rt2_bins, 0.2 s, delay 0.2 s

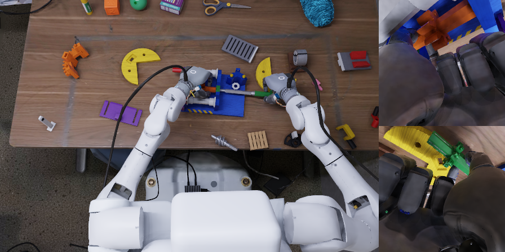R 481 -246 47, 0 1 -100, -99 16 0, 17, tips -54 -155 227, -53 -179 227, -25 -142 130, -7 -150 124, 12 -154 121. L 507 -33 48, -1 -25 -97, 99 -10 2, 17, tips -51 152 224, -52 178 226, -20 146 129, -1 148 123, 18 153 118. Camera -14 54 1279, 29 -1 -96, -2 -100 0

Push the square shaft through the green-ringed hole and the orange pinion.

0 128 130 128 128 128 128 255 128 128 128 128 128 128 128 128 128 128 128 128 128 128 128 128 128 128 128 128 128 255 128 128 128 128 128 128 128 128 128 128 128 128 128 128 128
